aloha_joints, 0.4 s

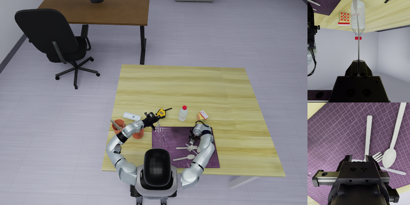R joints -85 -49 122 52 5 -60 42, 317 -221 48, -1 8 -100, -47 -88 -7, 29. L joints -57 45 -35 -8 -71 43 -6, 370 22 219, 59 -74 -31, 78 62 0, 1. Camera -184 20 1184, 57 4 -82, 9 -100 1
[-0.987, 0.792, -0.614, -0.142, -1.232, 0.746, -0.103, 0.02, -1.475, -0.863, 2.128, 0.899, 0.084, -1.045, 0.736, 0.36]

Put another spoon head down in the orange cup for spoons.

[-0.987, 0.792, -0.614, -0.142, -1.232, 0.746, -0.103, 0.00, -1.474, -0.861, 2.153, 0.927, 0.054, -1.052, 0.759, 0.38]
